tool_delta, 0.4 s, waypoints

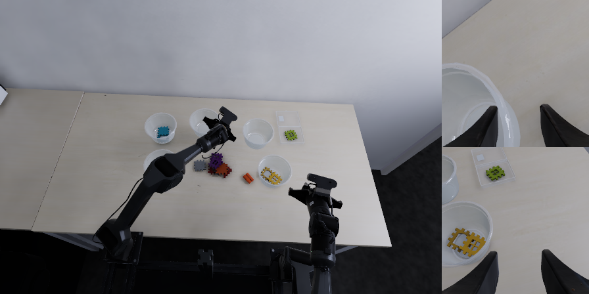R 330 835 323, 20 66 72, 96 0 -27, 36. L 20 987 673, 3 74 67, 83 36 -43, 37. Camera 1052, 2 87 50, 100 -2 0

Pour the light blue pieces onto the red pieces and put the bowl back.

R500500500500499500501 L522479454501500500501
